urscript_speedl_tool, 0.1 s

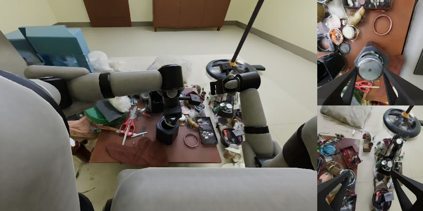R 337 399 528, 11 66 74, 98 -18 1, 89. L 64 417 341, 14 99 6, 5 5 -100, 54. Base. Camera 578, 0 72 70, 100 -1 0

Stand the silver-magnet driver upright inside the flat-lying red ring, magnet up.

speedl(in_tool([0.000, 0.000, 0.000, 0.00, 0.00, 0.00]), a=5) # right
rq_move(3) # right
speedl(in_tool([0.114, 0.062, -0.001, -0.04, 0.05, 0.21]), a=5) # left
rq_move(136) # left
set_base([0.000, 0.000, 0.00])
